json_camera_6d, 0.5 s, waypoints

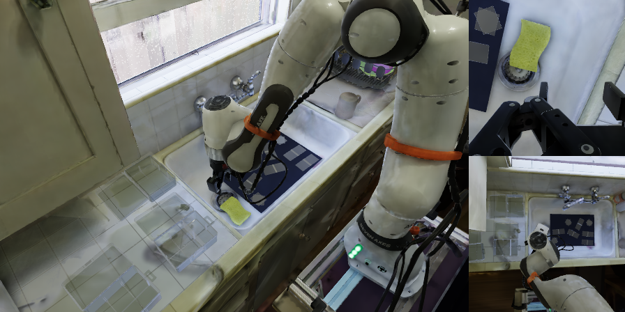R -38 98 1002, 1 68 73, -47 65 -59, 61. Camera 868, 0 -69 -73
{"arm": {"position": [-0.038, 0.098, 1.002], "rotation": [0.880, 0.340, -0.331, -0.474, 0.650, -0.593], "gripper": 0.061}}

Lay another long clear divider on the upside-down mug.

{"arm": {"position": [0.081, 0.028, 1.154], "rotation": [0.998, 0.047, -0.047, -0.067, 0.728, -0.683], "gripper": 0.061}}
